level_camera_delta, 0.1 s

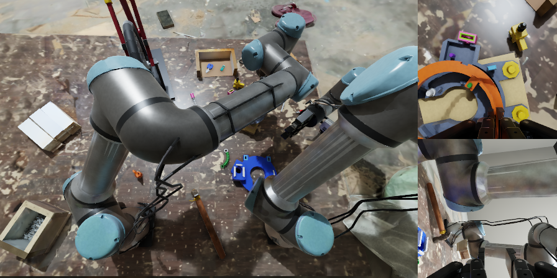R 295 565 241, -82 -12 -56, 0 -98 21, 31. L 244 646 477, 0 100 -2, 62 1 78, 6. Camera 780, 2 93 36, 100 -2 0

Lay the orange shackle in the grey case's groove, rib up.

R500500500500500500501 L501508500500500501495
